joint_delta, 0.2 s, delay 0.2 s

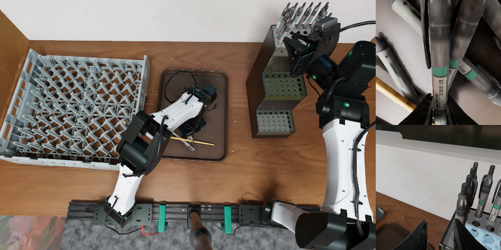R joints -11 80 77 -10 -38 -7, 436 -236 411, 88 45 -17, 45 -89 -1, 21. L joints -37 127 92 -64 -1 -67, 306 30 28, -11 12 -99, 49 -86 -16, 10. Camera 24 19 906, 34 1 -94, 2 -100 -1

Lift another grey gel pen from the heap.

R500500500500500500501 L499420520470498504490
